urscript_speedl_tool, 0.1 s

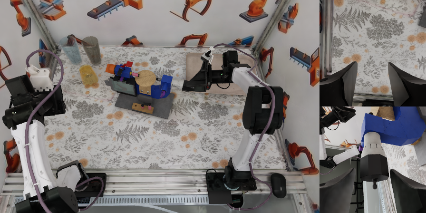R 138 753 525, -99 11 3, 11 95 30, 59. L -373 720 406, -7 71 70, 99 0 10, 52. Camera 954, 2 87 49, 100 -2 0

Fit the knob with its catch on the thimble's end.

speedl(in_tool([-0.002, -0.003, -0.002, 0.00, 0.00, 0.00]), a=5) # right
rq_move(98) # right
speedl(in_tool([0.000, 0.000, 0.000, 0.00, 0.00, 0.00]), a=5) # left
rq_move(115) # left
